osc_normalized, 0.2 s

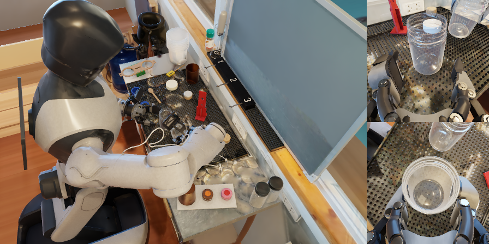R 346 -71 83, -23 69 -69, 85 48 20, 62. L 290 73 60, 82 -57 -9, -57 -82 0, 75. Camera 106 -749 1082, 22 58 -78, 93 -36 0

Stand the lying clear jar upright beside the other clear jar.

[-0.030, 0.016, 0.001, 0.050, 0.088, -0.080, 0.64, 0.000, 0.000, 0.000, 0.000, 0.000, 0.000, -0.26]
